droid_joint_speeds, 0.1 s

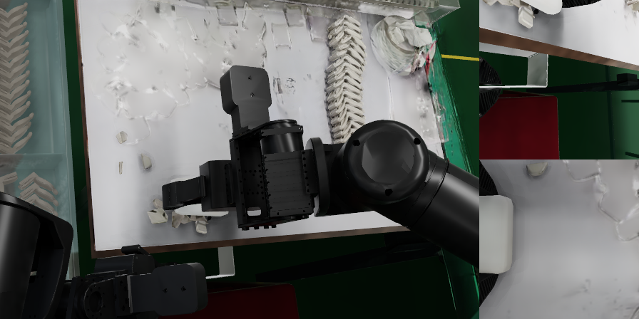R joints 59 -99 -42 -130 -146 37 -60, 294 -294 2, 9 0 -100, 0 -100 0, 72. L joints -53 9 -95 -113 55 46 19, 191 -270 -42, 6 -77 -64, -100 -1 -9, 2. Camera 156 -3 697, 24 -45 -86, -13 -89 43

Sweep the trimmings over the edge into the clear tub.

[-0.01, 0.15, 0.02, -0.11, 0.04, 0.02, -0.08, 0.66, 0.00, 0.00, 0.00, 0.00, 0.00, 0.00, 0.00, 1.00]
